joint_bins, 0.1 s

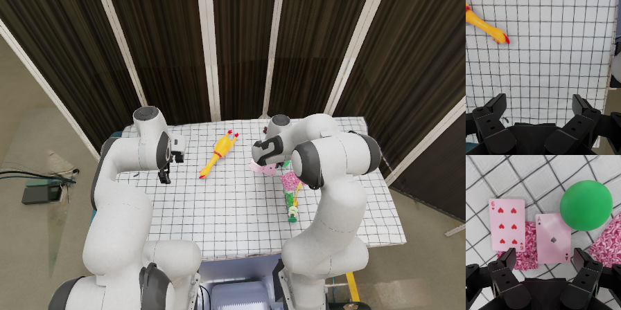R joints 1 17 8 -137 -3 156 -1, 500 -164 58, 3 3 -100, -55 -84 -4, 74. L joints 1 -41 0 -155 0 113 46, 326 257 298, 0 0 -100, -100 0 0, 85. Camera -198 30 1210, 54 -1 -84, -3 -100 0

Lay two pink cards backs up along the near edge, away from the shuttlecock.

127 128 129 128 129 128 127 223 128 128 128 128 128 128 128 255
